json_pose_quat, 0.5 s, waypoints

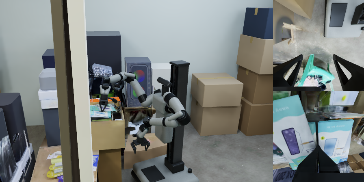R 534 -124 282, 20 10 -97, 31 94 16, 0. L 338 174 27, -1 -2 -100, -100 1 1, 90. Base. Camera 1023 1587 1088, -39 -85 -34, -91 42 0
{"right": {"position": [0.534, -0.124, 0.282], "rotation": [0.092, 0.163, 0.980, 0.066], "gripper": 0.000}, "left": {"position": [0.338, 0.174, 0.027], "rotation": [0.010, 0.702, -0.712, 0.000], "gripper": 0.090}, "base": [0.000, 0.000, 0.000]}

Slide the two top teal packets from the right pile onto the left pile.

{"right": {"position": [0.529, -0.139, 0.296], "rotation": [0.090, 0.156, 0.982, 0.060]}, "left": {"position": [0.338, 0.174, 0.026], "rotation": [0.009, 0.702, -0.712, 0.003], "gripper": 0.089}, "base": [0.000, 0.000, 0.001]}
